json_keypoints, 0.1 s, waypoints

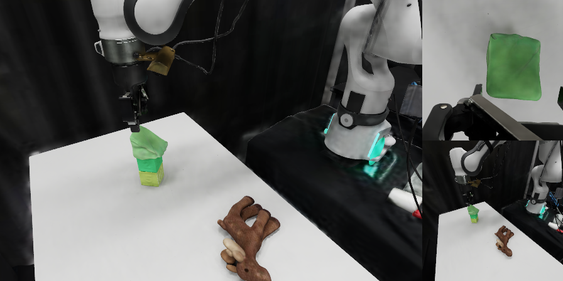R 562 -251 203, -1 0 -100, 52 85 0, 85. Camera 701 343 537, -42 -71 -56, -86 52 -1
{"arm": {"points": [563.7, -250.9, 322.6, 535.0, -295.8, 202.9, 589.9, -205.8, 202.4]}}

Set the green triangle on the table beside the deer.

{"arm": {"points": [561.2, -251.4, 294.1, 533.0, -296.3, 174.3, 589.0, -206.9, 174.0]}}
